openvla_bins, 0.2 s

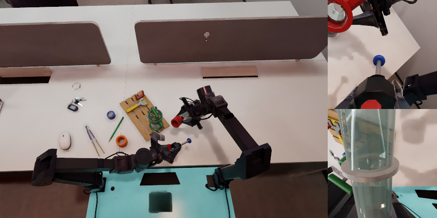R 80 45 890, -66 31 68, 52 85 12, 35. L 49 171 796, 83 -27 49, 54 14 -83, 42. Camera 968, -1 -48 -88

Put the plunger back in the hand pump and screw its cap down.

128 128 128 128 128 128 0 121 124 123 105 128 110 0
